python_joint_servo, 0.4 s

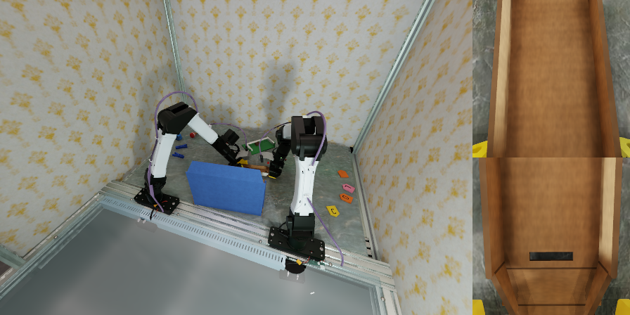R joints 17 116 78 -50 -15 -79, 344 -151 25, -5 25 -97, 99 13 -2, 68. L joints -29 118 62 -2 34 40, 327 -9 14, 8 -70 -70, -99 -13 2, 53. Camera -395 -209 710, 73 25 -64, 32 -95 0
right.servo_j([0.298, 2.031, 1.364, -0.869, -0.256, -1.382])
right.gripper.move(0.068)
left.servo_j([-0.507, 2.064, 1.086, -0.031, 0.588, 0.696])
left.gripper.move(0.053)

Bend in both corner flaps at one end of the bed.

right.servo_j([0.304, 2.031, 1.370, -0.866, -0.254, -1.379])
left.servo_j([-0.514, 2.069, 1.095, -0.025, 0.573, 0.695])
left.gripper.move(0.042)
